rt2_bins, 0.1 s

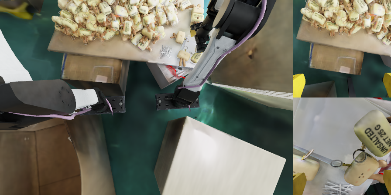R 331 -330 91, -3 3 -100, -99 -12 2, 94. L 279 233 439, 45 2 -89, 2 -100 -1, 94. Camera -65 -4 736, 15 -4 -99, -7 -100 3

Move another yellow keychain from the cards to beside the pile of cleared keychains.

0 124 125 128 128 128 114 1 128 128 128 128 128 128 0
